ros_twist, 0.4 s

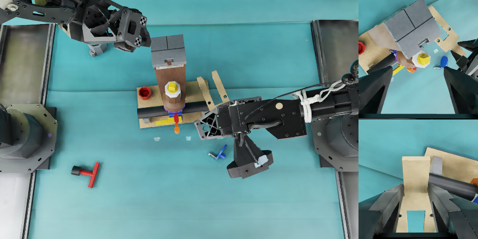R 20 -104 142, 26 -3 -97, -34 93 -12, 23. L 109 85 361, 21 -52 -83, -42 -81 40, 52. Camera -158 -3 784, 26 2 -96, 0 -100 -2

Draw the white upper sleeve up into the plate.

right_twist: {linear: {x: -0.184, y: 0.129, z: 0.130}, angular: {x: 0.05, y: -0.17, z: -0.54}}
right_gripper: {position: 0.000}
left_twist: {linear: {x: -0.046, y: -0.115, z: -0.152}, angular: {x: 0.78, y: 0.63, z: 0.76}}
left_gripper: {position: 0.052}
